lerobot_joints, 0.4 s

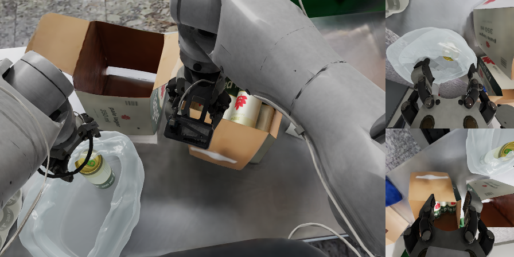R joints 48 -99 -64 -55 -91 -52 -87, 436 -27 269, -30 13 -94, 42 91 0, 69. L joints 112 94 -95 -98 -132 37 -38, 419 195 214, 0 1 -100, 74 -67 -1, 85. Camera 180 7 912, 35 -4 -94, -12 -99 0
{"right_j1.pos": 48.3, "right_j2.pos": -98.6, "right_j3.pos": -63.8, "right_j4.pos": -55.2, "right_j5.pos": -90.5, "right_j6.pos": -51.6, "right_j7.pos": -87.2, "right_grip.pos": 57, "left_j1.pos": 112.0, "left_j2.pos": 94.1, "left_j3.pos": -94.6, "left_j4.pos": -97.6, "left_j5.pos": -131.6, "left_j6.pos": 36.7, "left_j7.pos": -37.8, "left_grip.pos": 70}

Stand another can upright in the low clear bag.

{"right_j1.pos": 50.1, "right_j2.pos": -97.9, "right_j3.pos": -70.4, "right_j4.pos": -54.6, "right_j5.pos": -88.8, "right_j6.pos": -46.3, "right_j7.pos": -82.3, "right_grip.pos": 58, "left_j1.pos": 112.0, "left_j2.pos": 94.1, "left_j3.pos": -94.6, "left_j4.pos": -97.6, "left_j5.pos": -131.6, "left_j6.pos": 36.7, "left_j7.pos": -37.8, "left_grip.pos": 71}
